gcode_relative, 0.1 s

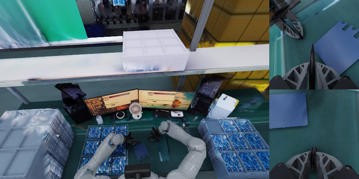R 413 -145 15, -10 58 -81, 99 17 0, 10. L 372 8 77, 12 -67 -73, -86 29 -41, 9. Camera -51 -6 1248, 68 -1 -73, -5 -100 -4

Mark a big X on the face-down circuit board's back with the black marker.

T1 G91 G1 X0.3 Y0.3 Z-0.4 A0.0 B0.0 C0.0 S5.0
T2 G91 G1 X-0.7 Y2.0 Z-0.5 A1.6 B-2.7 C-2.7 S0.0
